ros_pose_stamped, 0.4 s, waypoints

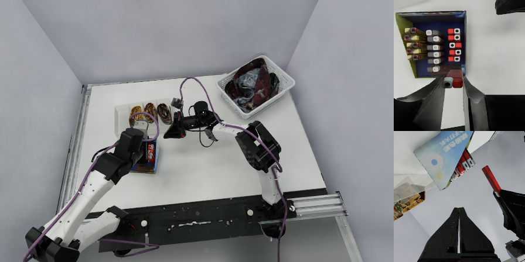R 334 103 143, -2 99 -13, -83 6 56, 0. L 246 189 179, 68 -13 -73, -18 -98 1, 23. Camera -128 -1 987, 48 -3 -87, -9 -100 -2
right_pose: {position: {x: 0.3338, y: 0.1029, z: 0.1434}, orientation: {x: -0.357, y: 0.662, z: 0.585, w: 0.303}}
right_gripper: {position: 0.0000}
left_pose: {position: {x: 0.2460, y: 0.1895, z: 0.1786}, orientation: {x: 0.925, y: -0.085, z: 0.369, w: 0.037}}
left_gripper: {position: 0.0229}

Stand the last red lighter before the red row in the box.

right_pose: {position: {x: 0.3404, y: 0.1032, z: 0.1534}, orientation: {x: -0.376, y: 0.642, z: 0.582, w: 0.330}}
left_pose: {position: {x: 0.2470, y: 0.1922, z: 0.1778}, orientation: {x: 0.923, y: -0.080, z: 0.374, w: 0.030}}
left_gripper: {position: 0.0115}
